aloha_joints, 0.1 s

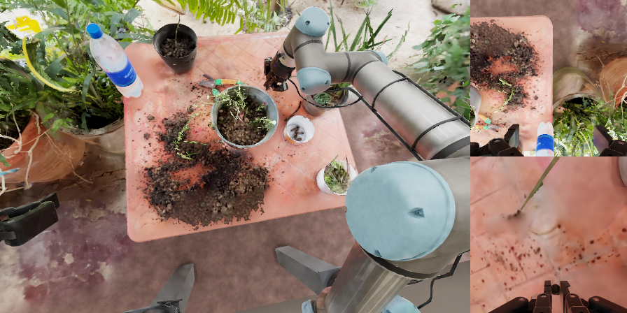R joints 87 -50 78 -123 -83 -111, 746 -179 52, 7 13 -99, -94 -31 -11, 13. L joints 71 -125 112 -102 -81 -15, 376 360 413, 45 1 -89, 3 100 2, 87. Camera 315 77 773, 24 -12 -96, -16 -98 8
[1.242, -2.186, 1.958, -1.781, -1.421, -0.261, 0.99, 1.513, -0.867, 1.366, -2.143, -1.442, -1.945, 0.15]

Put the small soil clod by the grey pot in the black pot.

[1.242, -2.186, 1.958, -1.781, -1.421, -0.261, 0.99, 1.511, -0.872, 1.368, -2.145, -1.441, -1.945, 0.00]
